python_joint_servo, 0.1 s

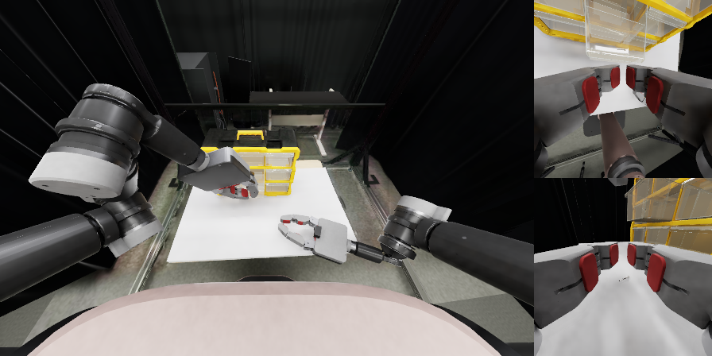R joints -43 99 29 53 -15 -116 28, 358 -63 57, 36 93 -4, 93 -37 -1, 23. L joints -147 -110 148 -110 -38 122 -95, 403 58 209, 30 -32 -90, -1 -94 33, 19. Torso joints 15. Base. Camera 78 -1 669, 66 -1 -75, -1 -100 0
right.servo_j([-0.752, 1.722, 0.511, 0.929, -0.269, -2.024, 0.496])
right.gripper.move(0.023)
left.servo_j([-2.557, -1.915, 2.579, -1.926, -0.658, 2.134, -1.661])
left.gripper.move(0.019)
torso.move(0.015)
base.move(0.000, 0.000, 0.000)

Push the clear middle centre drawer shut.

right.gripper.move(0.024)
left.servo_j([-2.522, -1.895, 2.605, -1.940, -0.633, 2.114, -1.659])
base.move(0.000, 0.000, 0.001)
